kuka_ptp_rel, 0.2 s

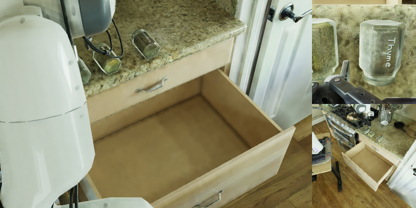R joints 10 33 0 -98 1 131 -20, 662 115 93, -2 0 -100, -49 87 0, 88. Camera -213 -115 852, 67 -1 -74, -1 -100 0

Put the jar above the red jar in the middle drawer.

PTP_REL {A1 0.08, A2 1.23, A3 -0.10, A4 -0.21, A5 0.06, A6 1.57, A7 0.30}
GRIP(87.9)
